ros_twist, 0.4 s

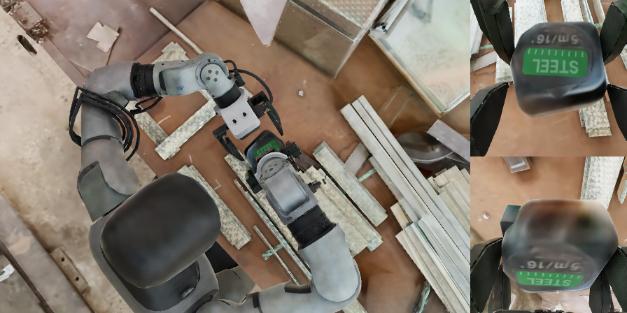R 254 20 125, 21 29 -93, -97 15 -18, 74. L 256 54 128, -1 -81 -58, -97 14 -17, 81. Camera 103 -61 1090, 11 13 -99, 77 -64 0

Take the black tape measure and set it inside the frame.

right_twist: {linear: {x: 0.000, y: 0.000, z: 0.000}, angular: {x: 0.00, y: 0.00, z: 0.00}}
right_gripper: {position: 0.055}
left_twist: {linear: {x: 0.000, y: -0.010, z: -0.007}, angular: {x: 0.00, y: 0.00, z: 0.00}}
left_gripper: {position: 0.082}
